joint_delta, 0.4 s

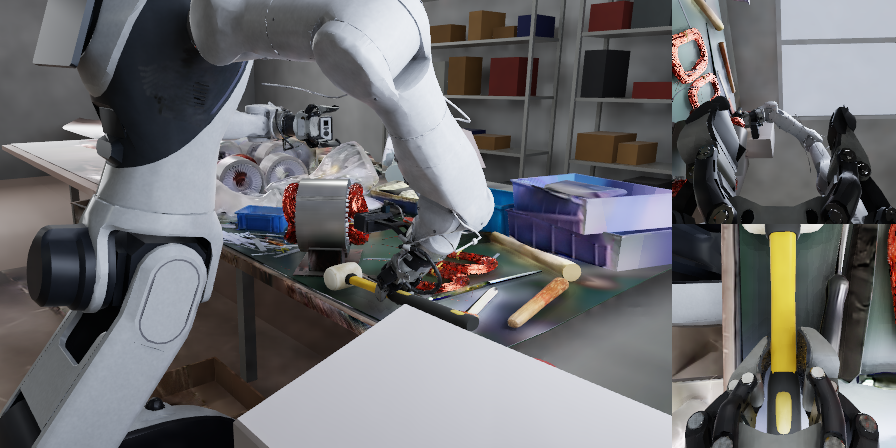R joints -73 -3 34 -95 -84 -42 -26, 223 -340 25, 0 64 -77, 100 0 0, 22. L joints 66 -49 -66 -92 -45 -1 -50, 462 109 290, 37 -93 0, 0 0 100, 80. Camera -448 -1048 396, 60 76 -24, 79 -62 0

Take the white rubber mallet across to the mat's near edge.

R499500499501500502499516 L500500500500500500500501
